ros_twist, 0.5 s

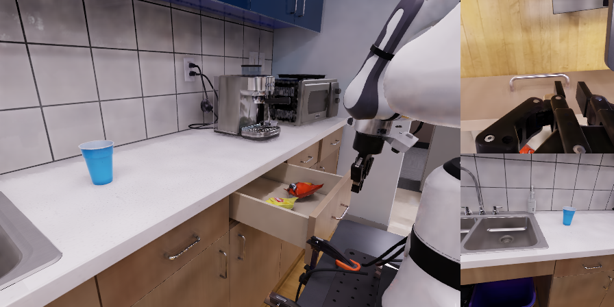R 177 -389 179, 7 2 -100, 11 99 3, 20. Camera 87 394 508, 55 -78 -31, -82 -58 0

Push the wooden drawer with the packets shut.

twist: {linear: {x: -0.012, y: -0.002, z: -0.198}, angular: {x: 0.01, y: -0.09, z: -0.02}}
gripper: {position: 0.020}
